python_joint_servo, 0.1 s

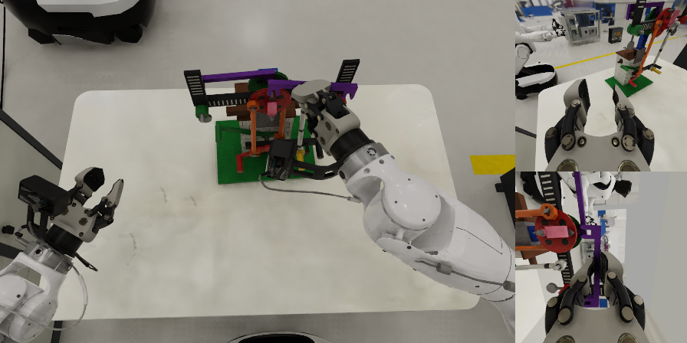R joints 135 55 -139 -118 -114 -23 39, 541 -43 386, 89 45 -7, 10 -5 99, 10. L joints 60 4 -24 -115 16 -2 31, 458 306 260, 86 -51 -4, -51 -86 0, 40. Camera 186 53 897, 39 -2 -92, -6 -100 0
right.servo_j([2.356, 0.957, -2.427, -2.055, -1.984, -0.398, 0.672])
right.gripper.move(0.010)
left.servo_j([1.050, 0.063, -0.418, -2.010, 0.278, -0.031, 0.540])
left.gripper.move(0.040)

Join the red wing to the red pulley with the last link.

right.servo_j([2.380, 0.934, -2.453, -2.011, -2.038, -0.377, 0.577])
right.gripper.move(0.000)
left.gripper.move(0.041)
